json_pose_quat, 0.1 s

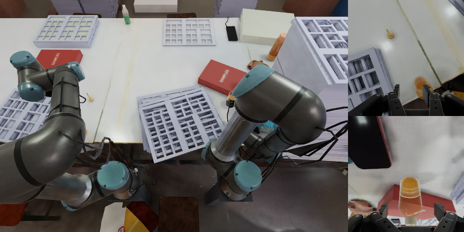R 461 -344 90, 76 -1 -65, 1 100 -1, 87. L 351 592 204, 0 0 -100, -51 -86 0, 48. Camera -171 19 984, 51 1 -86, 1 -100 -1
{"right": {"position": [0.461, -0.344, 0.090], "rotation": [0.421, 0.001, 0.907, -0.003], "gripper": 0.087}, "left": {"position": [0.351, 0.592, 0.204], "rotation": [0.001, -0.965, 0.262, -0.002], "gripper": 0.048}}

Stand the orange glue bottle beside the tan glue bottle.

{"right": {"position": [0.479, -0.344, 0.075], "rotation": [0.422, 0.002, 0.907, -0.004]}, "left": {"rotation": [0.000, -0.965, 0.262, -0.001]}}
